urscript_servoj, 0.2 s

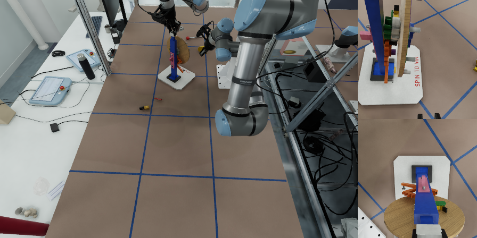R joints 40 -9 83 -140 116 0, 462 36 385, -13 -18 -97, 80 -60 1, 32. L joints -13 -109 -135 -101 -85 -46, 268 78 272, 26 -46 -85, -62 -75 22, 18. Camera 383 1114 1006, 2 -57 -82, -100 -4 0
servoj([0.6894, -0.1657, 1.4414, -2.4464, 2.0332, -0.0002]) # right
rq_move(162) # right
servoj([-0.2187, -1.9038, -2.3538, -1.7651, -1.4881, -0.8038]) # left
rq_move(202) # left

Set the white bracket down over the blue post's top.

servoj([0.6831, -0.1717, 1.4370, -2.4382, 2.0273, -0.0022]) # right
rq_move(255) # right
